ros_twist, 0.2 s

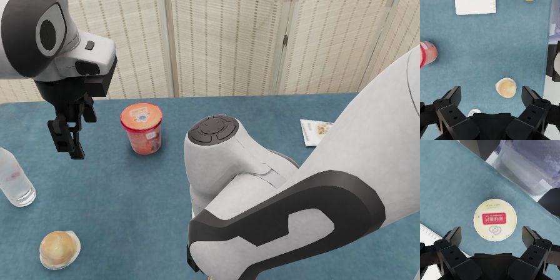R 207 -5 119, -7 -7 -99, -66 75 -1, 85. L 332 253 315, 0 -1 -100, -100 -3 0, 85. Camera -88 13 767, 68 2 -73, 3 -100 0

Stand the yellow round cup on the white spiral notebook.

right_twist: {linear: {x: -0.022, y: 0.001, z: -0.037}, angular: {x: 0.00, y: 0.00, z: 0.07}}
right_gripper: {position: 0.085}
left_twist: {linear: {x: 0.000, y: 0.000, z: 0.000}, angular: {x: 0.00, y: 0.00, z: 0.00}}
left_gripper: {position: 0.085}
